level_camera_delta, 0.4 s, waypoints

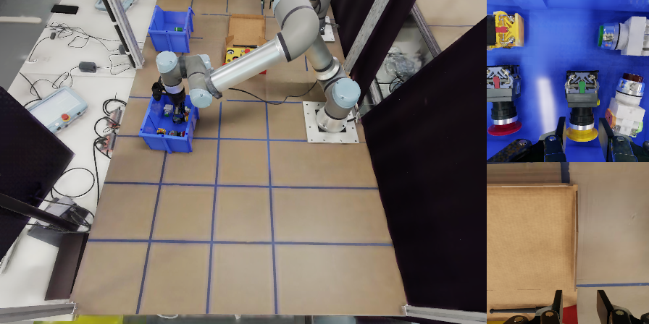R 170 896 1519, -2 86 -51, 100 0 -4, 35. L -256 949 743, 0 100 0, 4 0 100, 34. Camera 1020, 3 89 46, 100 -3 0

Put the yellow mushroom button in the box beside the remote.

R500500500500500500501 L501533501500500500505
